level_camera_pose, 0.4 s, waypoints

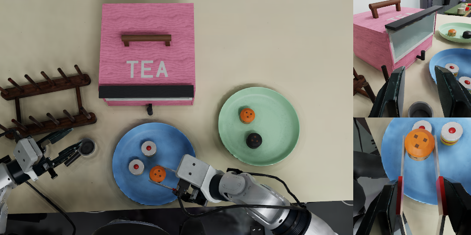R 8 847 95, -66 73 19, 39 12 91, 43. L -215 799 181, 81 18 56, 57 2 -82, 30. Camera 930, 0 96 27, 100 0 0
R502712274434573519539512591043 L446700295581518556557502418030

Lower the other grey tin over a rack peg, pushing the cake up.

R500722274434572519539512591037 L446700295581517556557501418030
